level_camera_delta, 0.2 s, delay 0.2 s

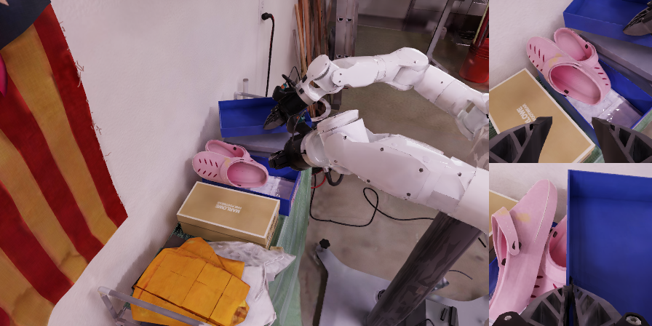R 76 664 847, -68 73 -3, -10 -5 99, 2. L 92 561 590, -36 72 60, 87 3 49, 40. Camera 889, 0 70 72, 100 0 0

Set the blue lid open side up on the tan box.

R541496475504466504498 L494503530501525504499
